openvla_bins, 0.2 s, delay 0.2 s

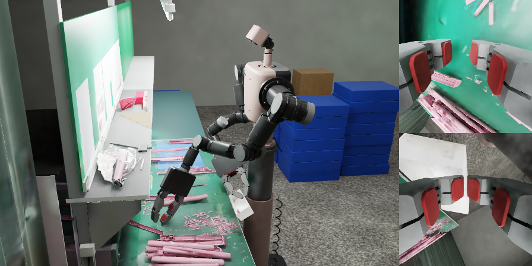R 234 339 2021, 40 83 -38, 87 -47 -11, 9. L -190 413 1800, -44 90 2, 73 35 59, 39. Camera 1027, 0 -94 -34

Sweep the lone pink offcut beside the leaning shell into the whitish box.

128 128 128 128 128 128 21 127 120 124 128 128 128 76
